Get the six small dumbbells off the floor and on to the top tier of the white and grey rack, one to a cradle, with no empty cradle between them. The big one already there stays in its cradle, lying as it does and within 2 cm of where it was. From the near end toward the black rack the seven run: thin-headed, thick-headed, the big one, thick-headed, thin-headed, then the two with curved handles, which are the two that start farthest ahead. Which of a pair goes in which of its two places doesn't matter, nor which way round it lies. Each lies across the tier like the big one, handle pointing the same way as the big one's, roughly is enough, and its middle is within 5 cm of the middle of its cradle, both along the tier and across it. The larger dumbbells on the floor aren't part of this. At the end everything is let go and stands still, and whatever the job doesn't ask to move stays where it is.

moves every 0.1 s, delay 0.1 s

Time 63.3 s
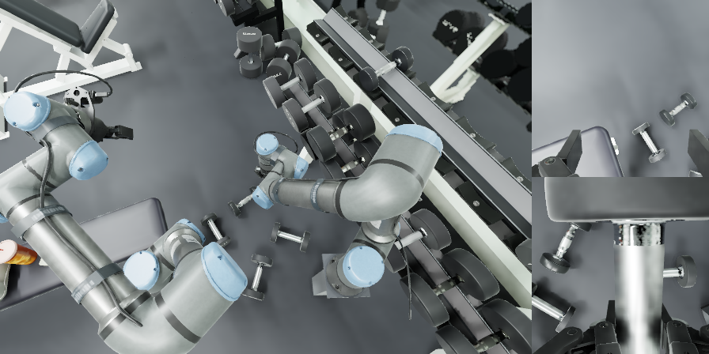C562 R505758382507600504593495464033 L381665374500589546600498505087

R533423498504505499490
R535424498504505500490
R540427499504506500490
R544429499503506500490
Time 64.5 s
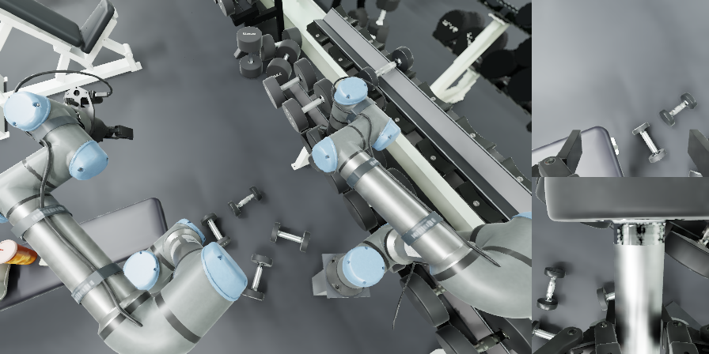C562 R563695384511599511580498440033 L381665374500589546600498505087

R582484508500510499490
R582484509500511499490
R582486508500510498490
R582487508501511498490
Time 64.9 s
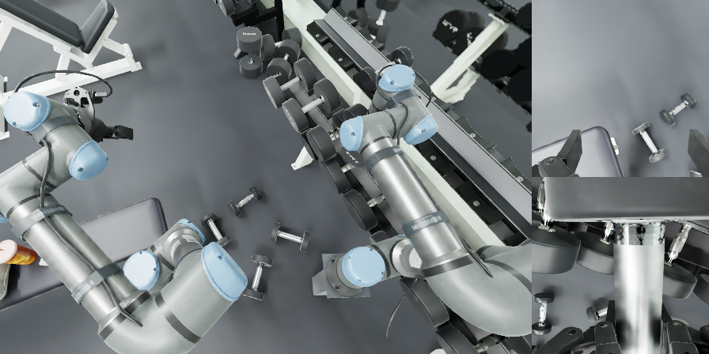C562 R593689386513599510572497430033 L381665374500589546600498505087

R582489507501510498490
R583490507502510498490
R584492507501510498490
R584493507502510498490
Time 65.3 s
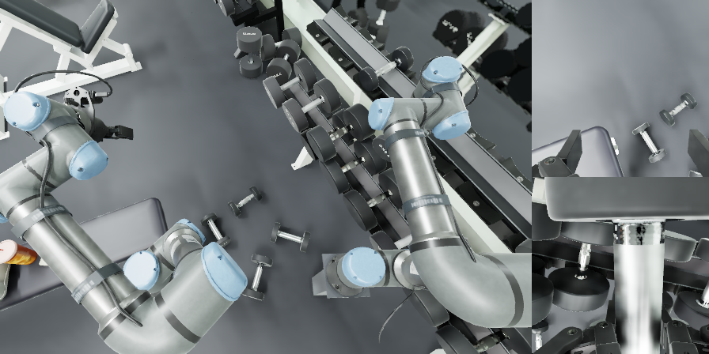C562 R622685388516598509562497422033 L381665374500589546600498505087

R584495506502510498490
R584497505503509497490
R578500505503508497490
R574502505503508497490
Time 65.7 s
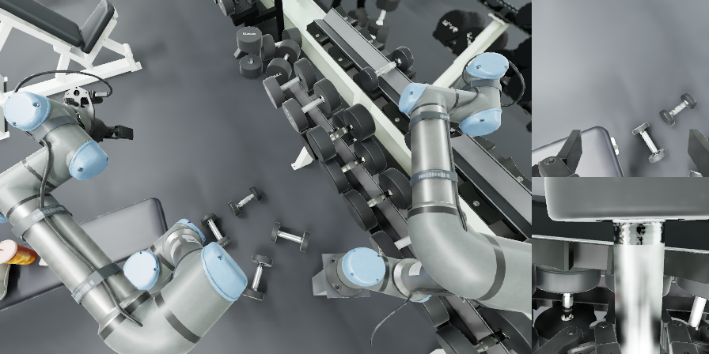C562 R652683390520597510552498415033 L381665374500589546600498505087

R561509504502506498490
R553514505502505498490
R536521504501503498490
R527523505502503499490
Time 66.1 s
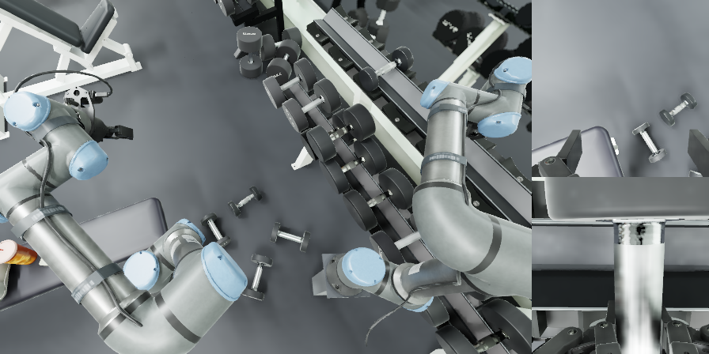C562 R673686391524597511545499411033 L381665374500589546600498505087

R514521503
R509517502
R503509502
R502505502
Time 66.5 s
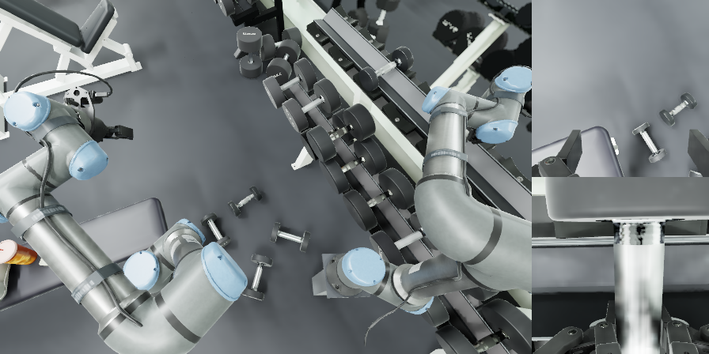C562 R679693392524596512543500410033 L381665374500589546600498505087

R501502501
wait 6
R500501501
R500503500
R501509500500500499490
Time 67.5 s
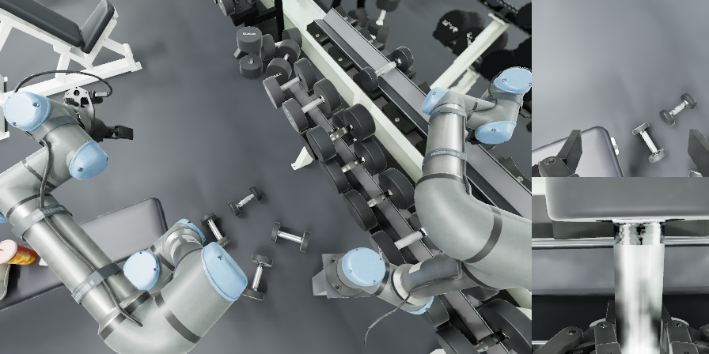C562 R679694392524596512544500410033 L381665374500589546600498505087

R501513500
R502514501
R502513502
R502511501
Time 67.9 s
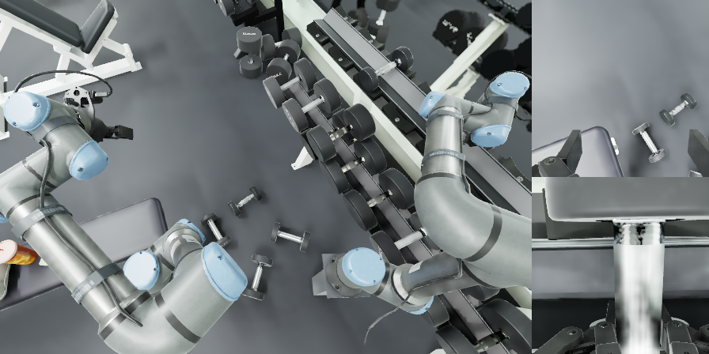C562 R680698392525596512543500410033 L381665374500589546600498505087

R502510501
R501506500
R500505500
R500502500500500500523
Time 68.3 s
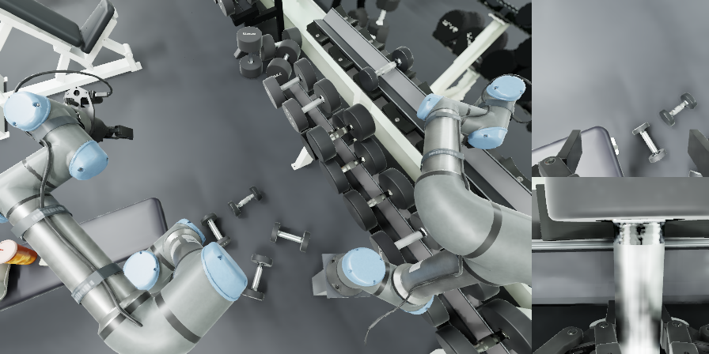C562 R680700393525596512544500410033 L381665374500589546600498505087

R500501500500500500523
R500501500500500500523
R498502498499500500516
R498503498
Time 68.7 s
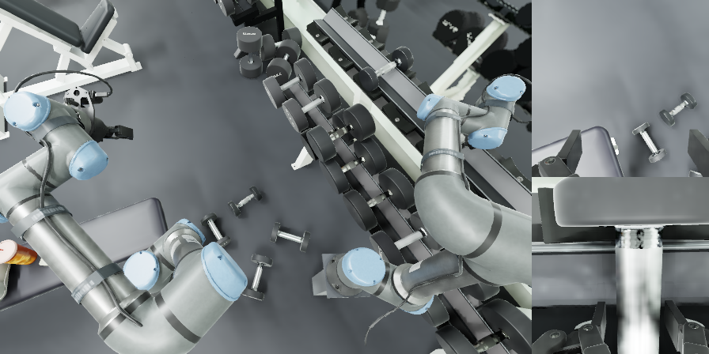C562 R681700393526596513543500410054 L381665374500589546600498505087

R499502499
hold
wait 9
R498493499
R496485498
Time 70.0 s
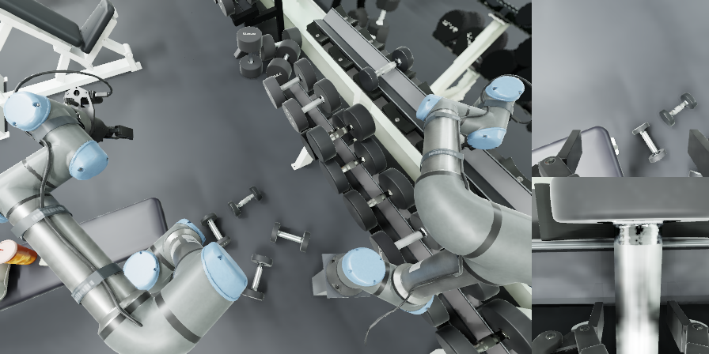C562 R680701393526596512544499410056 L381665374500589546600498505087

R491468496
R488455494
R473444493500499501500
R460441493
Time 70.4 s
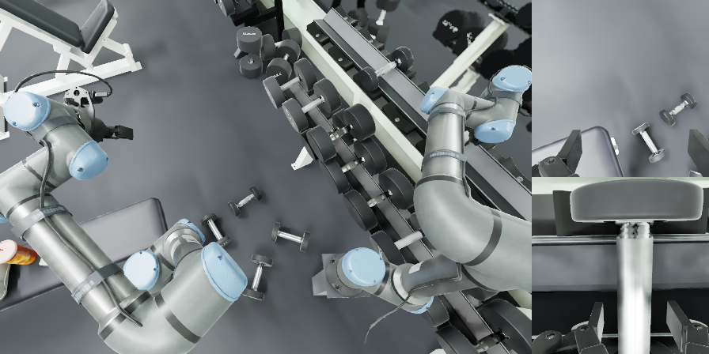C562 R677690391525596511544499410056 L381665374500589546600498505087

R438454496499498503500
R427470497498498503500
R419493499497497504500
R418504499497498504500
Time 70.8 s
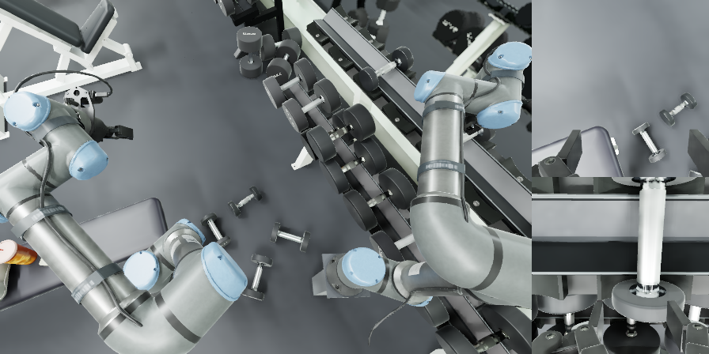C562 R655675390522597510546499411056 L381665374500589546600498505087

R419516500497498505500
R419520500497498505500
R421524499497498504500
R420525499497498504500
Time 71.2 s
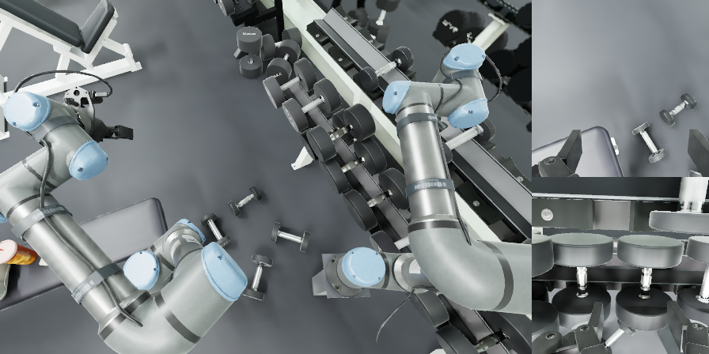C562 R622681390515599506549498413056 L381665374500589546600498505087

R421526499497498504500
R421527499498498504500
R422528499498498503500
R423529500499498503500
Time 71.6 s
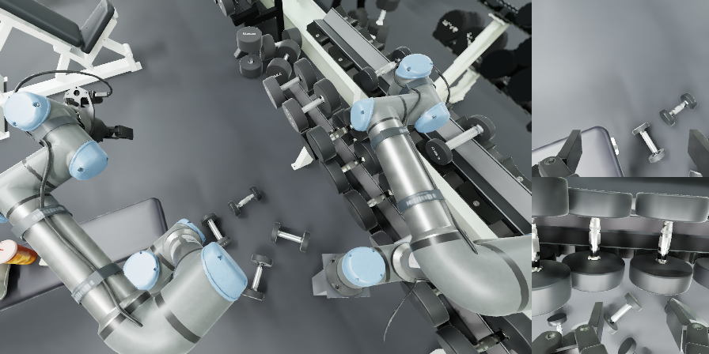C562 R597690390511599504551497414056 L381665374500589546600498505087

R424532501498498503500
R425535501498498503500
R427540502498498502500
R429543502498498501500
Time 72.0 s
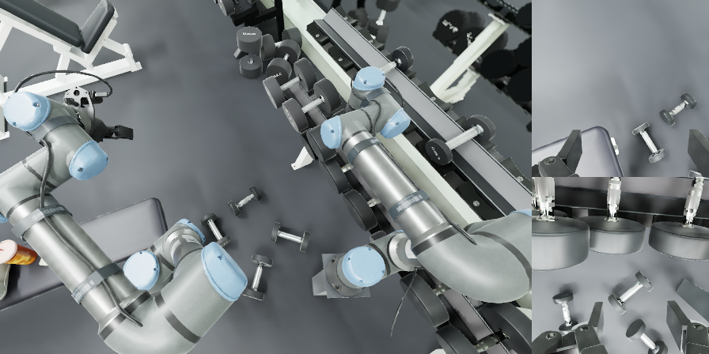C562 R570701390508600502553497415056 L381665374500589546600498505087

R432549504498499501500
R435551506
R440557508498499501500
R443559509
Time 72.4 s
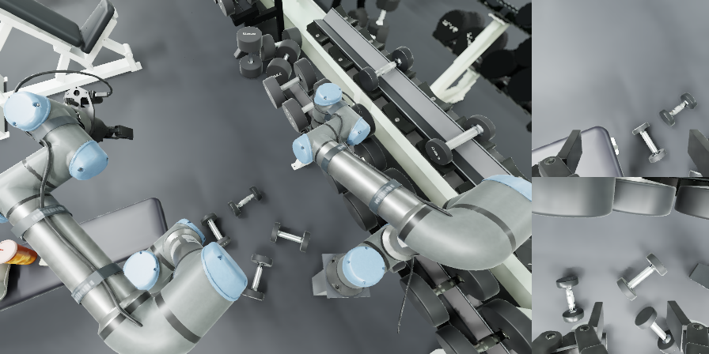C562 R546719392506600500554496416056 L381665374500589546600498505087

R447564510498499500500
R449565511
R452567512498500500500
R454568512
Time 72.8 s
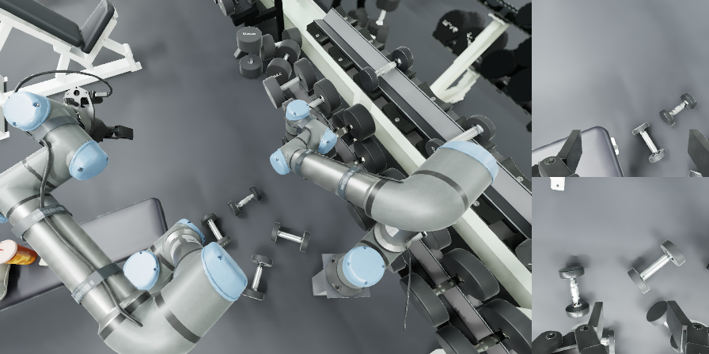C562 R526741396506600498555495417056 L381665374500589546600498505087

R455568511499499501500
R454568511
R454568511
R455570511
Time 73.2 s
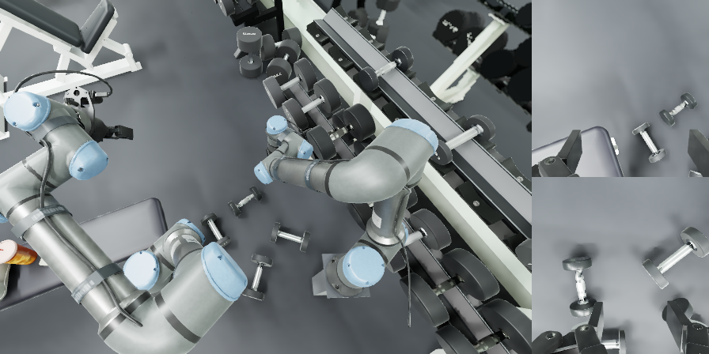C562 R510766400505600497556494417056 L381665374500589546600498505087

R457570511499499501500
R458571510
R459571510
R460573509501500501500
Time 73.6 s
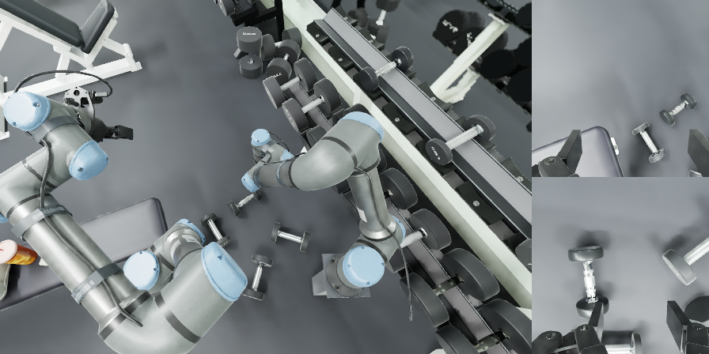C562 R494791404505600496557494418056 L381665374500589546600498505087

R461573508
R462574507501499502500
R463574507
R465575507501499502500
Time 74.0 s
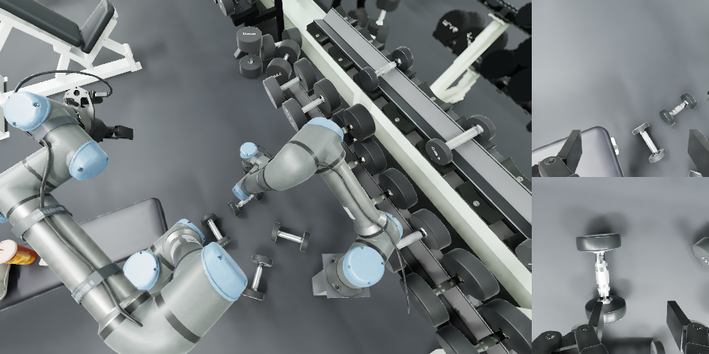C562 R480817407503600497557496418056 L381665374500589546600498505087

R469574505502500502500
R473573504
R482566502
R487560502501500501500
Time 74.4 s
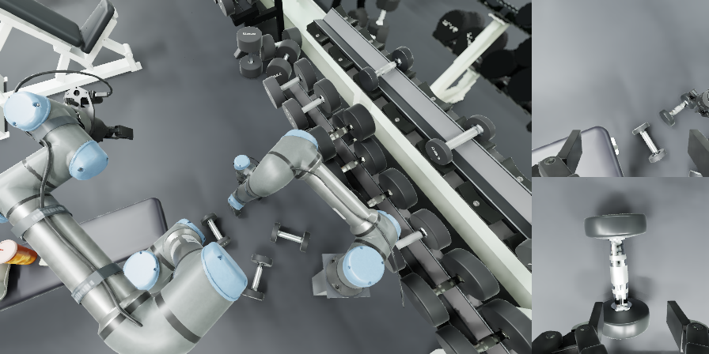C562 R469843409501600499557499418056 L381665374500589546600498505087

R495548500
R497540500
R500527499
R500520499
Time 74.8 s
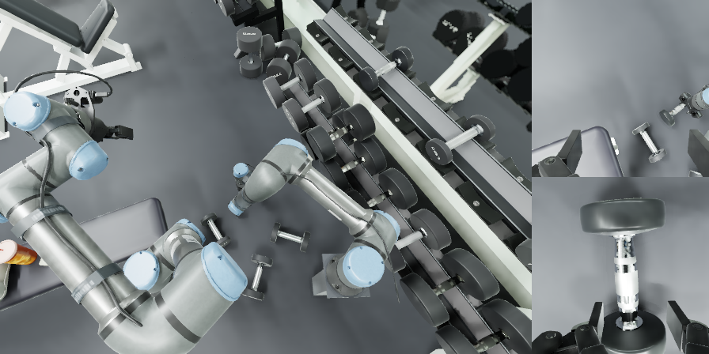C562 R467860409500600500558500418056 L381665374500589546600498505087

R501510499
R501505500
hold
hold
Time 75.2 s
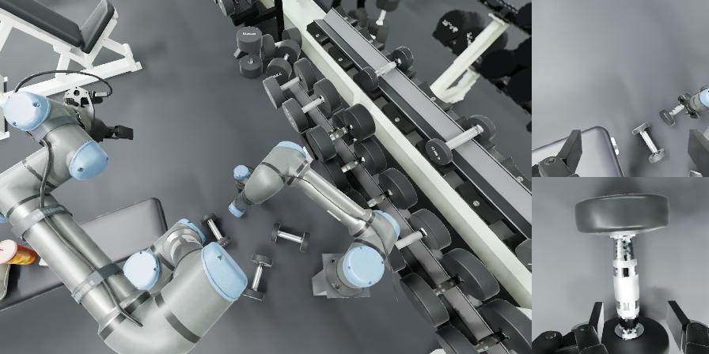C562 R467864408500600500558500418056 L381665374500589546600498505087

hold
R500503501
R499506501500499500500
R497513502500498500500
R496518502500497500500
R496522501500497500500
R497523500
